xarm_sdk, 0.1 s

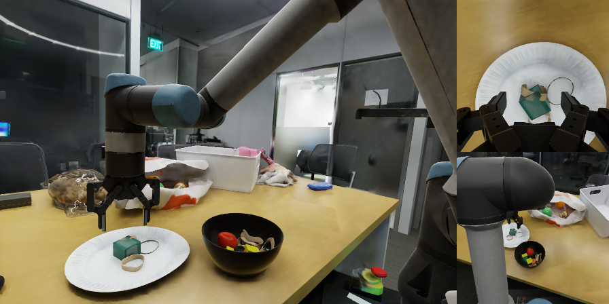R 539 263 65, 1 0 -100, -39 -92 0, 71. Camera 89 485 281, 62 -77 -11, -77 -63 6
arm.set_servo_cartesian([539.4, 263.0, 65.0, -179.9, -0.3, -23.0])
arm.set_gripper_position(706)

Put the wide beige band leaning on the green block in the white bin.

arm.set_servo_cartesian([538.1, 265.9, 57.0, -179.9, -0.3, -23.0])
arm.set_gripper_position(707)
